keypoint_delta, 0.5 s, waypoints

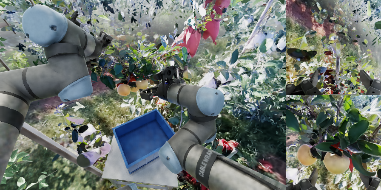R 6 399 428, -57 44 70, 78 0 63, 87. L -180 268 504, 6 62 78, 65 -62 44, 88. Camera 1755, -3 73 68, 100 4 0

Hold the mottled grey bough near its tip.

R500500500 L502500502496500498503496503
